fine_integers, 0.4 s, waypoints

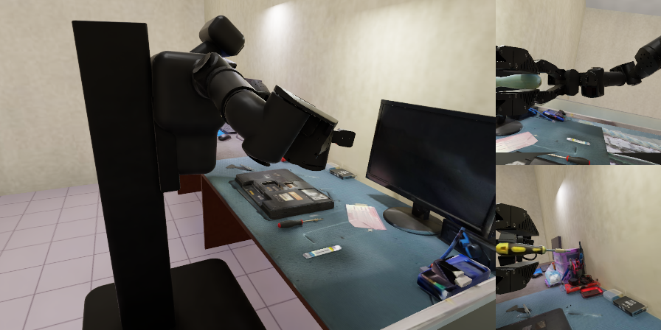R 348 -72 271, 42 91 -7, -17 0 -99, 43. L 311 -15 276, 6 -100 -1, -18 0 -98, 25. Camera -247 -1026 500, 36 88 -32, 93 -38 0
34829,-7229,27062,-15729,4752,-2130,4290,31050,-1509,27586,2594,-21674,21469,2482

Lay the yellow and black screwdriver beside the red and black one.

34726,-7168,27134,-15711,4751,-2104,4352,31172,-1631,27901,2456,-21606,21570,0
